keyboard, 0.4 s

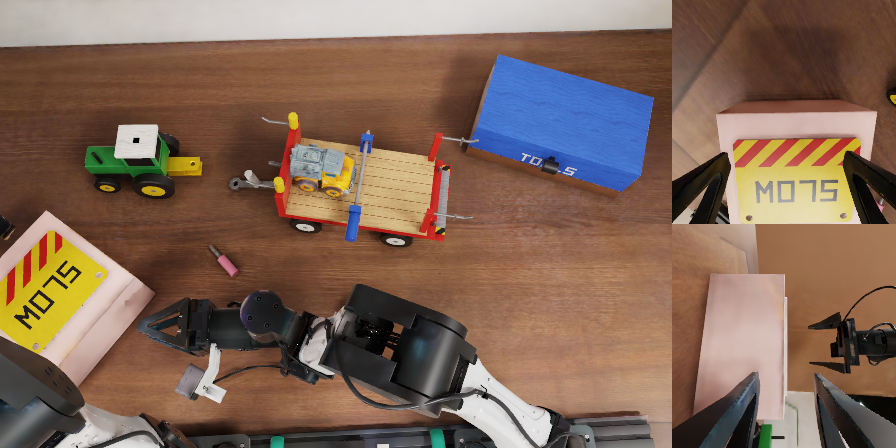R -260 792 146, -100 0 -2, 0 -100 0, 40. L -486 724 230, -18 97 14, 58 -1 82, 84. Camera 898, 0 93 36, 100 0 0

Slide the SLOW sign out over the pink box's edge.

R> x1 L> a5 f17 w4
